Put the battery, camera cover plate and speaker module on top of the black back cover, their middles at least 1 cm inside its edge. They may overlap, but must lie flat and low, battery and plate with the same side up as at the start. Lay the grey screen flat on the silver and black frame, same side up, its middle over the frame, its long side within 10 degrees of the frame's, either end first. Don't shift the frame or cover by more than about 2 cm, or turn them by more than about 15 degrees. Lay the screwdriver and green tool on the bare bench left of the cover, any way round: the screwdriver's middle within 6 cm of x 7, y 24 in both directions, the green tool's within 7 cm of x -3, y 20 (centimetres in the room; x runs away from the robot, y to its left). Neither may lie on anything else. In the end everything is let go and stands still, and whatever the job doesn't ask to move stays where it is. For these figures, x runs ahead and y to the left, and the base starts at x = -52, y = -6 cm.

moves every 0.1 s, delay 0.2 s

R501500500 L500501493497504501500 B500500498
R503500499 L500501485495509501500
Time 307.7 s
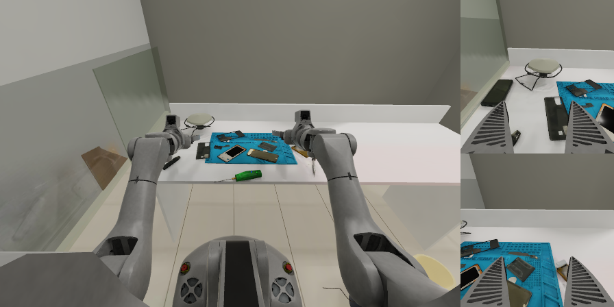C536 R564610439501543591600500499119e552591282 L446615437499545589600499502119e437592281 E500536

R506500497 L499500478493512501488
R509500496 L498500474492514502488
R512501494500501500500 L496501469490516503485
R513501493499502500500 L495500466489517504492
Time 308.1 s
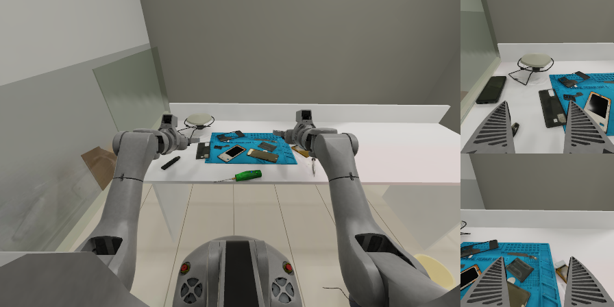C536 R565610439501542591600500499119e552591282 L448616431511552585599499488109e428589281 E500536

R515501492 L494499463488518505484
R518500491500502501500 L493499460488520506490
R521500490 L491499458487521508484
R520501489499502500500 L488499457487522509490
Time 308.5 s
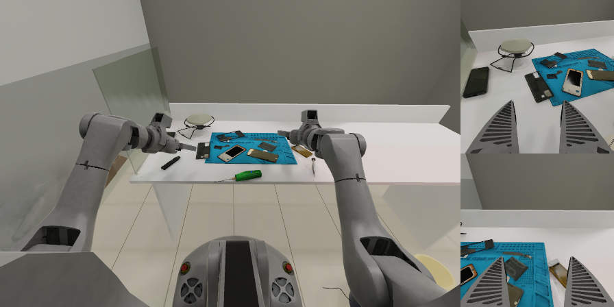C536 R571609436503542591600500497119e554592281 L449617416529565570593499463088e410579282 E500536

R523501488 L491497456488523510484
R524500488500502500500 L494494457490524512491
R526500487500503500500 L502493458491525513487
R525500487 L507490459492526513492
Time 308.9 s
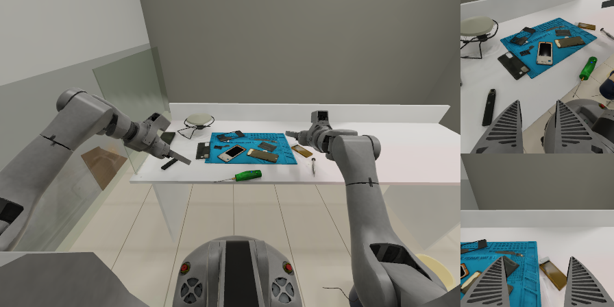C536 R579608433505542590600500494119e557593279 L451619396541580544575498434066e393557285 E500536

R526500487499502500500 L511488462494527513489e494445518
R527500487499503500500 L514487464496528514495e500450520
R526500486 L519483466498528514500
R527500486500502500500 L523484469500528514500
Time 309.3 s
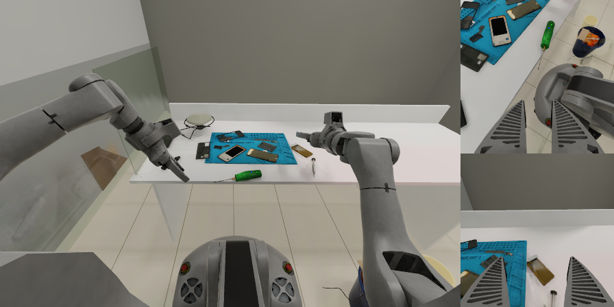C536 R590607428509542590600500490119e560595276 L457621375536592515545496411050e389538292 E500536

R528500486500503500500 L529488467501529513500
R526500487 L532489469502530512500
R525500487499502500500 L533487474504529511500
R526500487 L535487475504529510500
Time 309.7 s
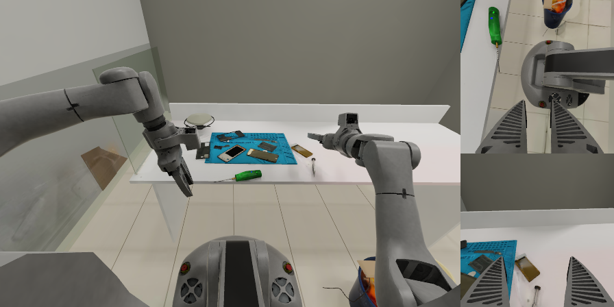C536 R601606423512542590599500487119e564596274 L465621357520598499507497400048e394525301 E500536

R524499487500502500500 L536490477504528509500
R525499487500503500500 L536491481505528508500
R522500489 L536493486505527505500
R521500489499501501500 L535495489504526504500
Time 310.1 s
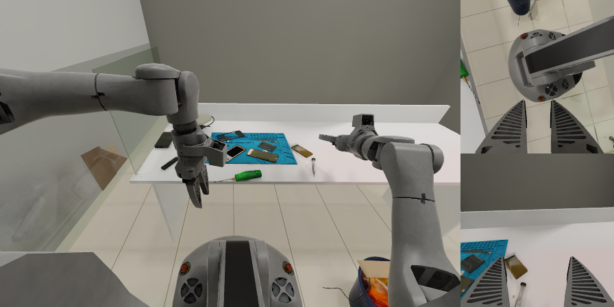C536 R612605418515542589599500484119e568596272 L478619345505600497469498405048e404513311 E500536

R520500490499502500500 L532498495502525502500e530478514
R518499491 L532498500501524500500e528478510
R516500491 L530495503501521500500
R515500492500501500500 L528497501501519500500
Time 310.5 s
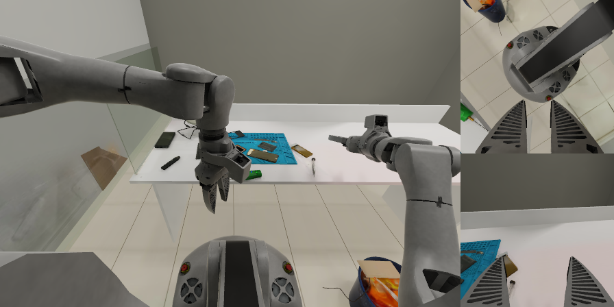C536 R620604415517542589598500481119e571596271 L490618341500600499438499421048e416506318 E500536

R511501493 L524499500500518500500
R509500495500501501500 L521500501500516500500e523483504
R507499497 L517500501501513500500e523478502
R504499498 L516496503501512500500
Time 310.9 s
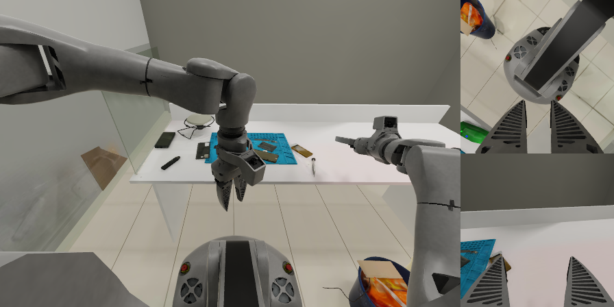C536 R625604412519543589598500480119e573596270 L501618341500600499420500440048e424502320 E500536

L509497502500507500500
L503500500
Le502495499
Le502495499
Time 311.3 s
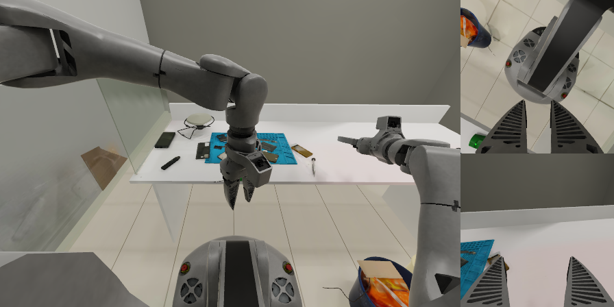C536 R627604411519542589598500479119e574596270 L505618342500600500413500450048e430497321 E500536

hold
hold
hold
B504497500
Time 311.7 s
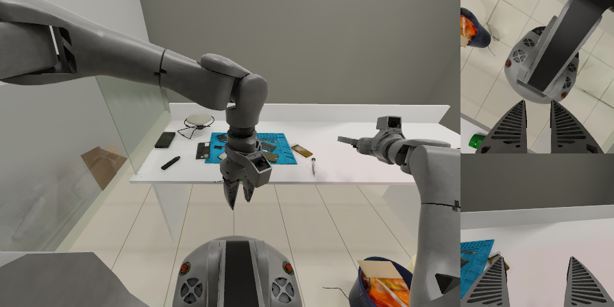C536 R627604411519543589598500479119e574596271 L505618342500600500413500450048e431496321 E500536

B509495500
B513493500
B517491500
B519490500
B520489500
B520489500
B520488500
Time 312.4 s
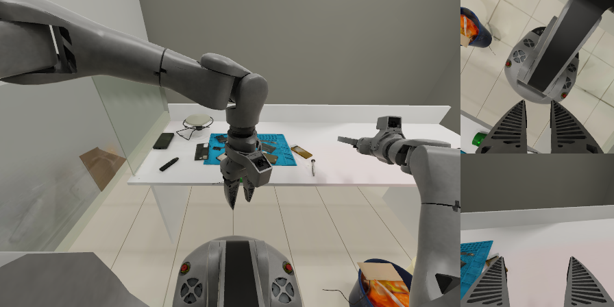C536 R628598419519543589598500479119e575590278 L507612349500600500413500450048e432490329 E500536

B520488500
B520489500
B520489500
B520489500
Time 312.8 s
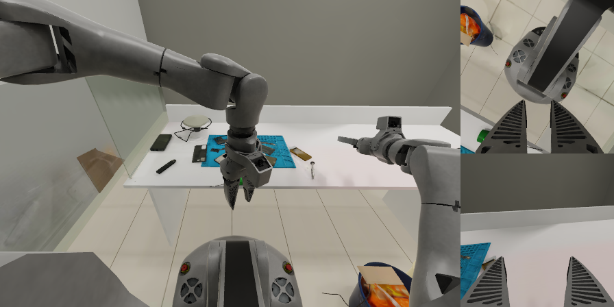C536 R627598414519543589598500479119e574590273 L506612345500600500413500450048e431490324 E500536

B520489500
B520489500
B520489500
B520489500
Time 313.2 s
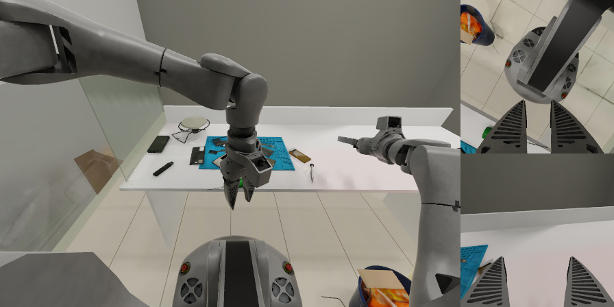C537 R630603417519543589598500479119e577595275 L509616347500600500413500450048e434495326 E500536

B521489500
B521488500
B521488500
B520488500
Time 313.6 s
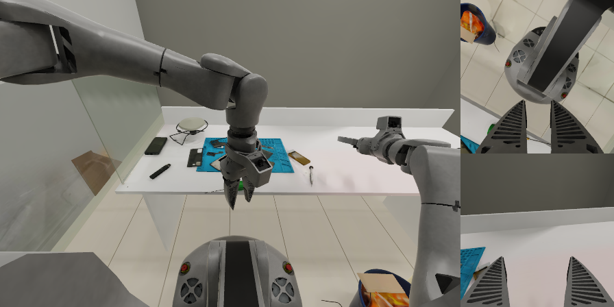C536 R628604414519543589598500479119e575596273 L506618345500600500413500450048e432496324 E500536

B520489500
B520489500
B520489500
B520489500
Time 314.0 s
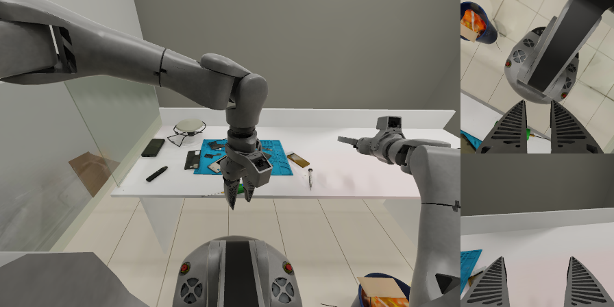C536 R629600413518543589598500479119e577592272 L508614343500600500413500450048e433493322 E500536

B520489500
B520489500
B520489500
B521489500
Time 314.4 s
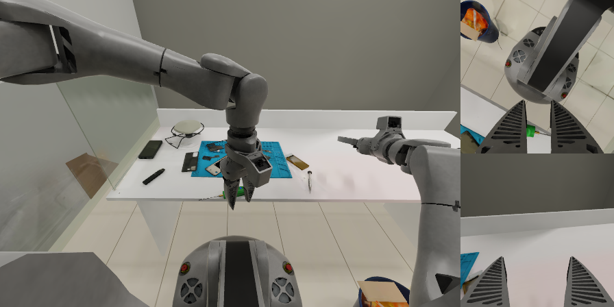C536 R628601413519543589598500479119e575593272 L507615343500600500413500450048e432494322 E500536

B521488500
B521488500
B520488500
B520489500
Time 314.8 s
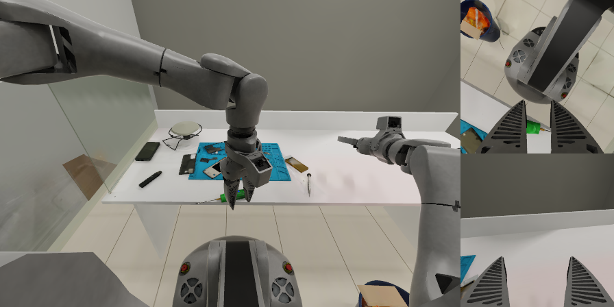C536 R629600415518543589598500480119e577592273 L508614344500600500414500450048e434493323 E500536

B520489500
B520489500
B520489500
B520489500
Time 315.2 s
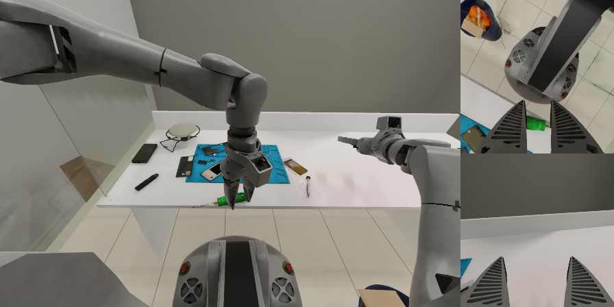C536 R632602414518543589598500480119e579594273 L511616344500600500413500450048e436495323 E500536

B520489500
B520489500
B520489500
B521488500
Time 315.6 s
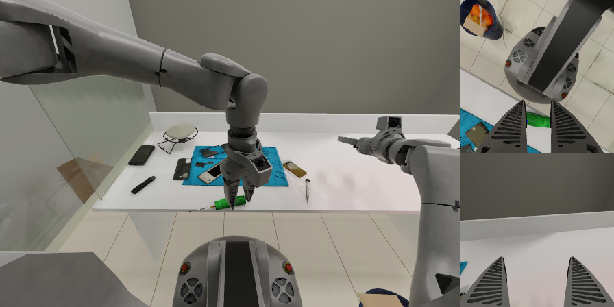C536 R628603413519543589598500479119e575595271 L507616343500600500413500450048e432495322 E500536

B521488500
B521488500
B520489500
B520489500
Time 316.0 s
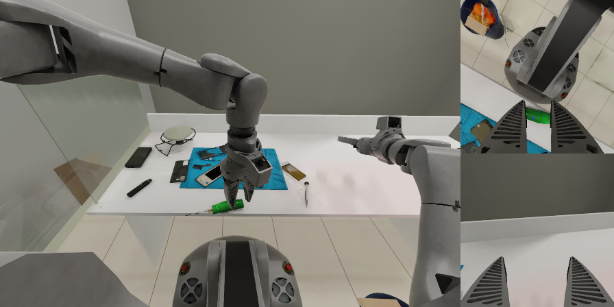C536 R631604410519543588598500479119e577596269 L509617340500600500413500451048e434496320 E500536

B520489500
B520489500
B520489500
B520489500
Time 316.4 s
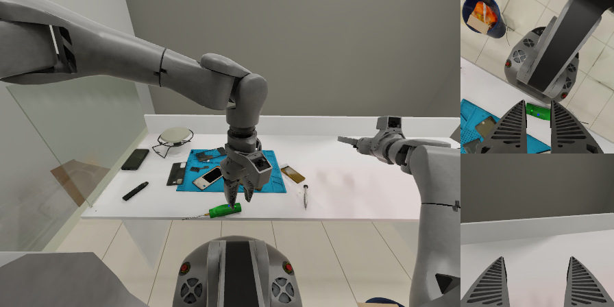C536 R631604416518543589598500480119e578596275 L509618346500600500413500450048e435497325 E500536

B520489500
B520489500
B520488500
B521488500
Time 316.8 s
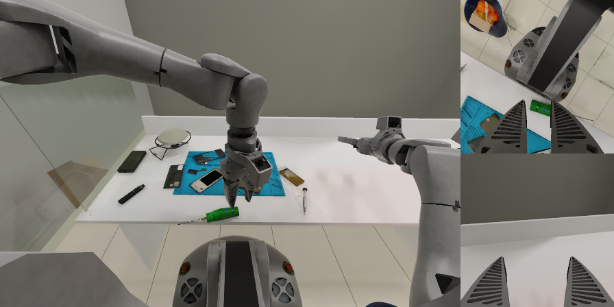C536 R628602413518543589598500480119e576594271 L507616342500600500414500450048e432495321 E500536

B521488500
B521489500
B521489500
B520489500
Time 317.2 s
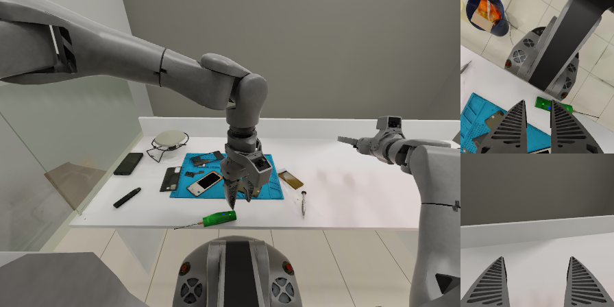C536 R627599408519543589598500479119e574591267 L505613338500600500413500450048e431491318 E500536

B520489500
B520489500
B520489500
B520489500
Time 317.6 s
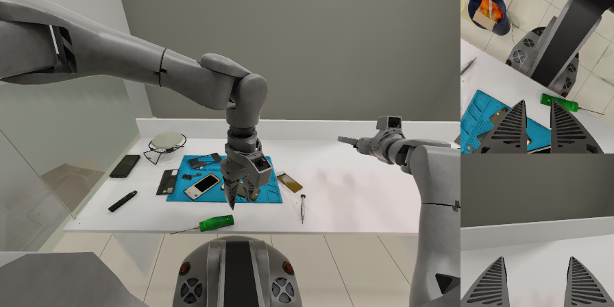C537 R629600412518543589598500480119e577592271 L508614342500600500414500450048e434493321 E500536

B520489500
B520488500
B520488500
B520488500
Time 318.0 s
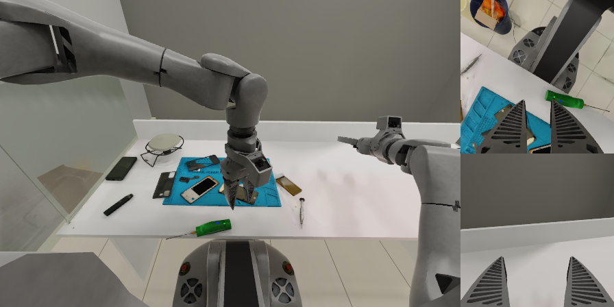C536 R625603415519543589598500479119e572595274 L504617346500600500413500451048e429495325 E500536

B520489500
B521489500
B521489500
B521489500
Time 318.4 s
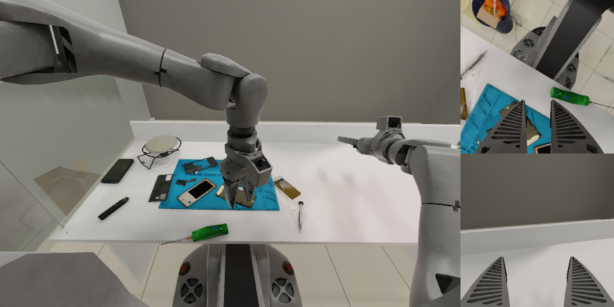C537 R629604410519543588598500479119e576596269 L508618341500600500413500451048e433497320 E500536

B520489500
B520489500
B520489500
B520489500
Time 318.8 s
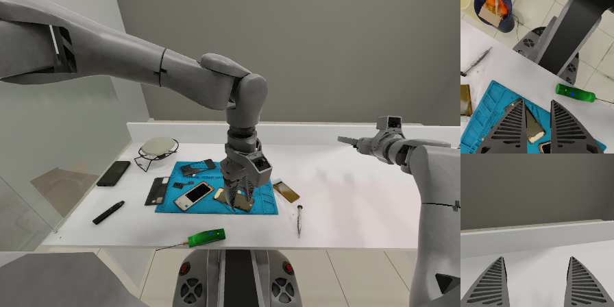C536 R628604414518543589598500479119e575596273 L506617344500600500413500450048e432496323 E500536

B520488500
B520488500
B520488500
B520489500
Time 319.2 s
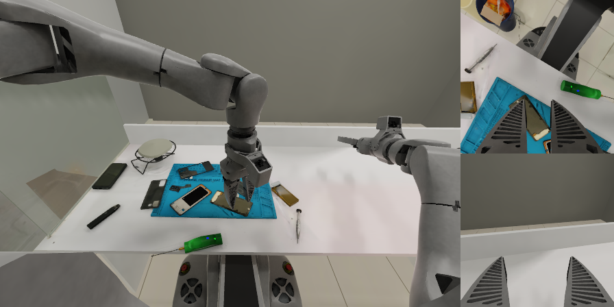C536 R627601415517543589598500481119e576594274 L507615344500600500414500449048e433494322 E500536

B516491500
B512494500
B507496500
B505497500
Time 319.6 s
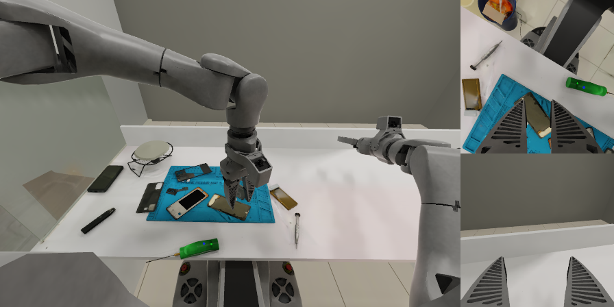C536 R628605412518543589598500480119e576597271 L507619342500600500414500450048e433498320 E500536

hold
hold
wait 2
L512492498501506500483
L524483497501512500483
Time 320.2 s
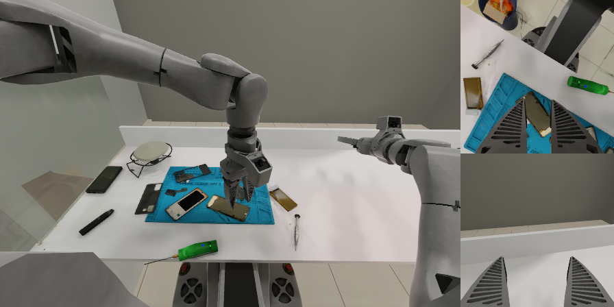C538 R627604409519543588598500479119e573596268 L505617339500600500413500451048e431496319 E500536

L545485495501522500492
L558492494500529500500e557487501
L566499491500533500500e569491498
L569498491501534500500
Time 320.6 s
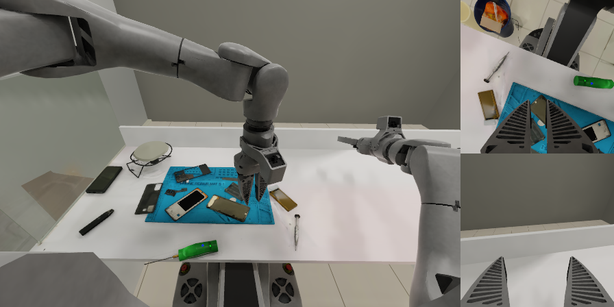C538 R627604409519543588598500479119e573596268 L517613338500600500405500470029e441494320 E500536

L563512490501531500500
L556527490500528501500
L540539491500520501500e556524487
L527545492500514501500e545523487
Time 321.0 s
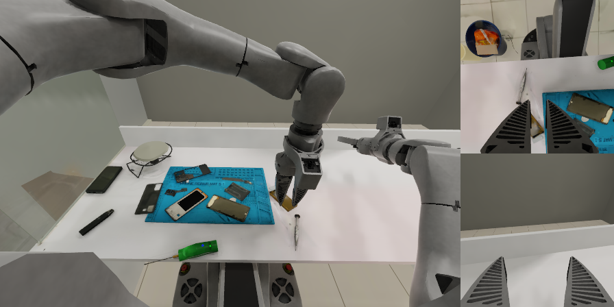C538 R627604409519543588598500479119e573596268 L542615336501600501401501513029e465496318 E500536

L516540496500508500500
L510538496500505500500
L504532497
L502527497
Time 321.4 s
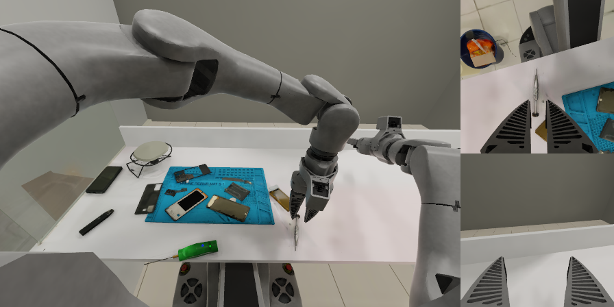C538 R627604409519543588598500479119e573596268 L552631334500600501404500529030e481505315 E500536

L501515499
L500506499
hold
hold
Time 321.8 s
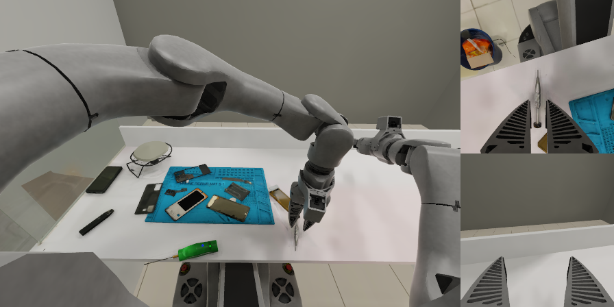C538 R627604409519543588598500479119e573596268 L553639333500600500405500530030e484511314 E500536

hold
hold
hold
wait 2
L500503501
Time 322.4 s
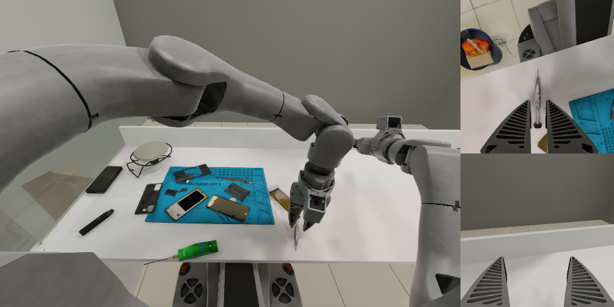C538 R627604409519543588598500479119e573596268 L553639333500600501405500531030e484511314 E500536

L501505501
L501507501
L501506500499501500500
L500506499
L500506499
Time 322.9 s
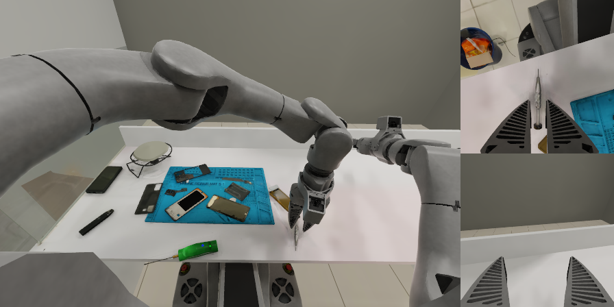C538 R627604409519543588598500479119e573596268 L553641334500600501405500531030e485513314 E500536

L500507499
L500504500
L499504500
L500504500
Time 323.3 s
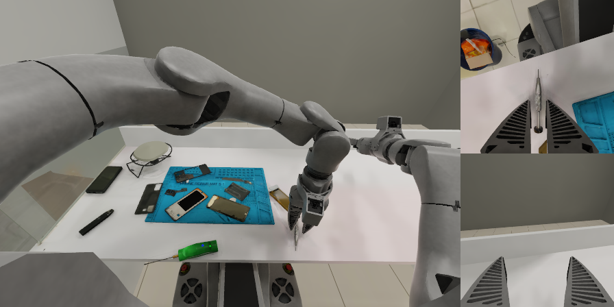C538 R627604409519543588598500479119e573596268 L553643334500600500405500531030e485514313 E500536

L500504500
L500504500
L499503500
L500502500
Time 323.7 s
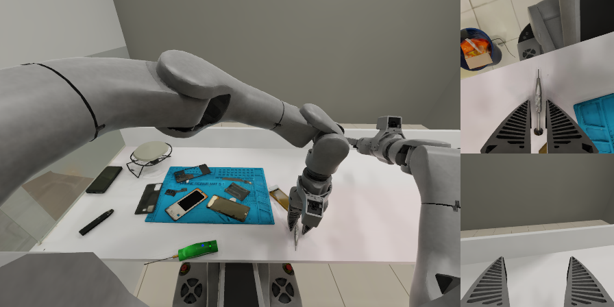C538 R627604409519543588598500479119e573596268 L553645334500600500405500531030e486515313 E500536

L500502500
L500502500
L499502500
L500502500
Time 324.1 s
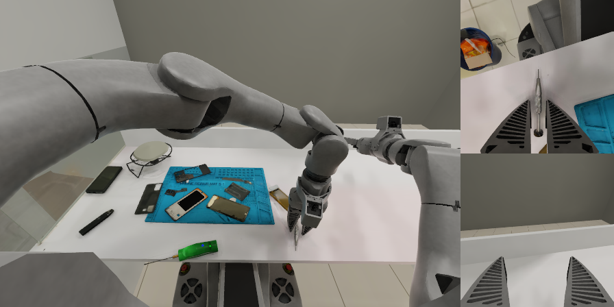C538 R627604409519543588598500479119e573596268 L553645334500600500405500531030e486516313 E500536

L500502500
Le497504502
L500500500
L500500500
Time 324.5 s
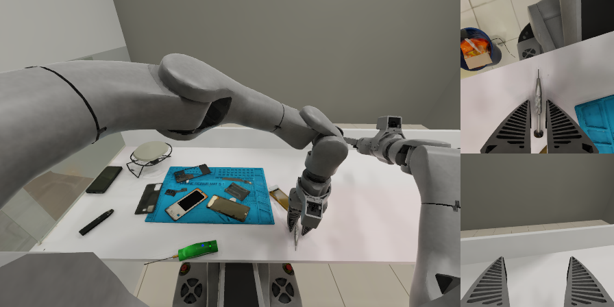C538 R627604409519543588598500479119e573596268 L553646334500600500405500531030e486516313 E500536

L500499500
L500498500
L500497500
L500497500
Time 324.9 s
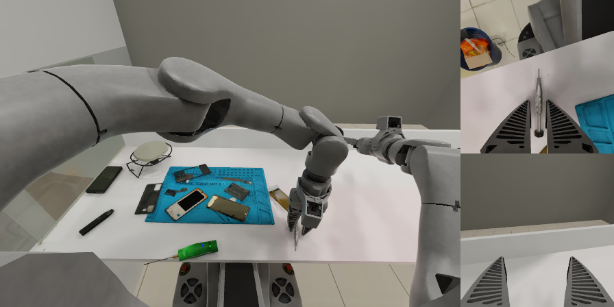C538 R627604409519543588598500479119e573596268 L553646334500600500405500531030e486517313 E500536

L501497499
L501498499
hold
L501498500500500500479
L501498500500500500479
L500489500500500500492
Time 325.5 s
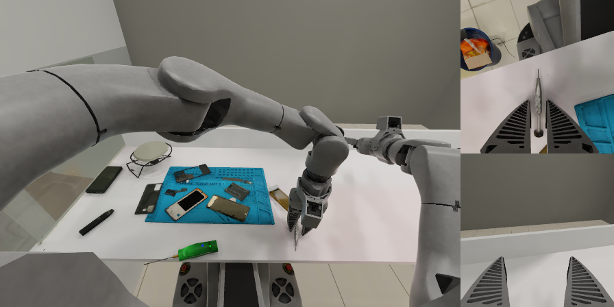C538 R627604409519543588598500479119e573596268 L553646334500600500405500532024e485517313 E500536

L500480500500500500495
L485472504500498500495
L471468509500497500495
L451476516501495500504
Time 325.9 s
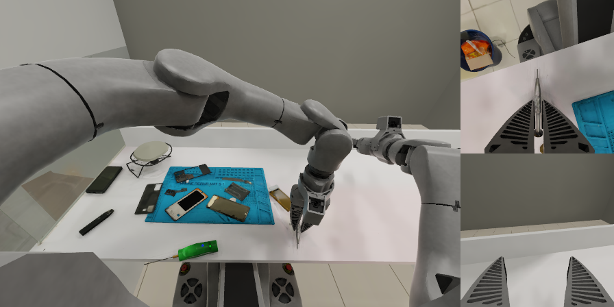C538 R627604409519543588598500479119e573596268 L553640333500600500405500532014e483513314 E500536

L439487519501494500500
L431495520501493500500e446471510
L432497522501494499500e448474505
L433495521501494499500
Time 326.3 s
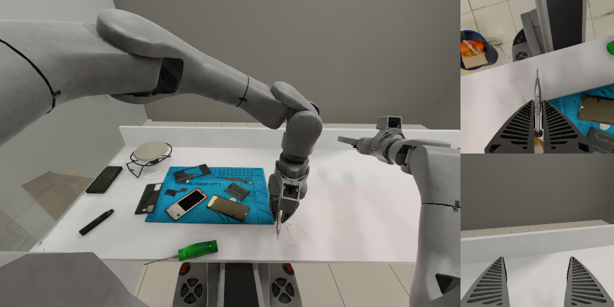C538 R627604409519543588598500479119e573596268 L533634337500600499404500527014e465503320 E500536

L433496521501494500500
L433498518500494500500
L433498518500494499500
L433498517500494499500
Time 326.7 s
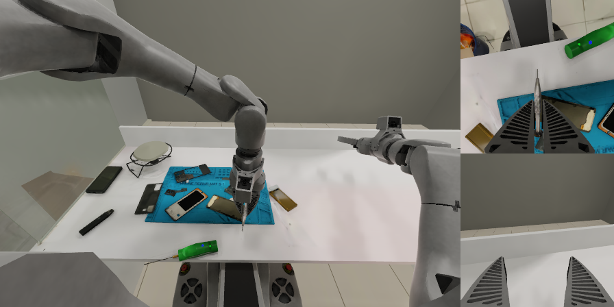C538 R627604409519543588598500479119e573596268 L507633344500600500402500519014e445496321 E500536

L433498517501494500500
L434498517501495500500
L434498517500495500500e453505484
L433498517500494500500e456508483
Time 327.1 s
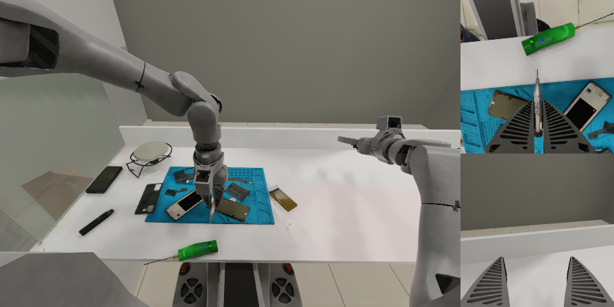C538 R627604409519543588598500479119e573596268 L480633350500600500401500511014e427494317 E500536

L431501515500494500500
L431501514500494499500
L432499516500494499500
L431499516500494500500
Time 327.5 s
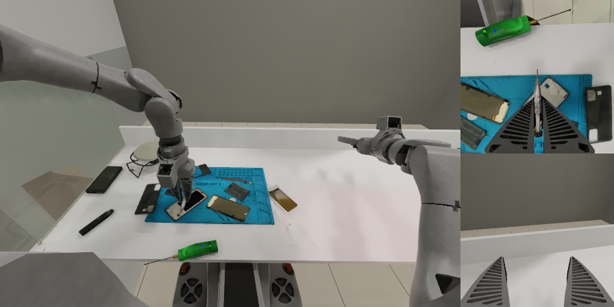C538 R627604409519543588598500479119e573596268 L454633357500600500400500504014e411496311 E500536

L431500516500494501500
L433500514500494500500
L435501512499495500500e489513496
L440502511499495500500
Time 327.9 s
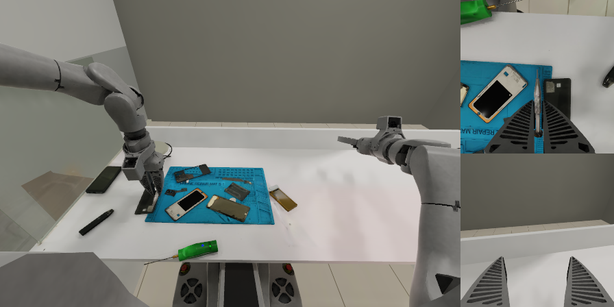C538 R627604409519543588598500479119e573596268 L428632364501600501400501496014e403498306 E500536

L444507506499495501500
L451510505499496501500
L458512506499496500500
L470519503
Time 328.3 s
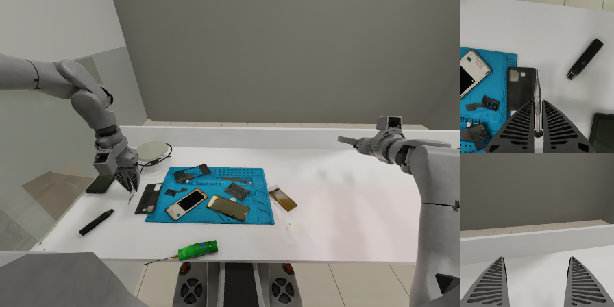C538 R627604409519543588598500479119e573596268 L405633369500600501401501490014e402502306 E500536

L480524500
L491520498
L496514498e510505508
L499509501e509501507
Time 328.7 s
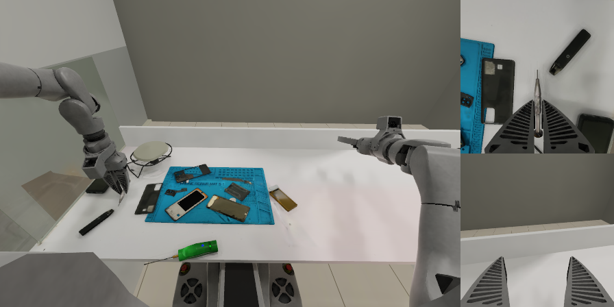C538 R627604409519543588598500479119e573596268 L394639371501600501401501487014e405508309 E500536

L502503507
L503503505
L500505501
L499505500
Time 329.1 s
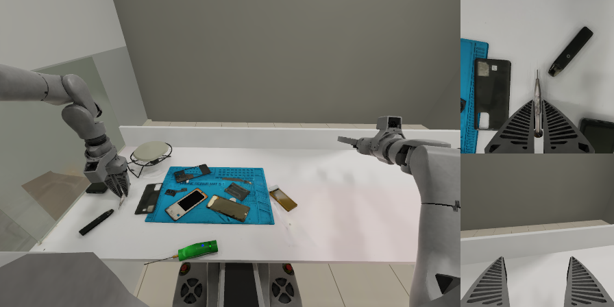C538 R627604409519543588598500479119e573596268 L394643371500600500401500487014e407509311 E500536

L499505500
L498504500
L498504500
L498503500e506499504
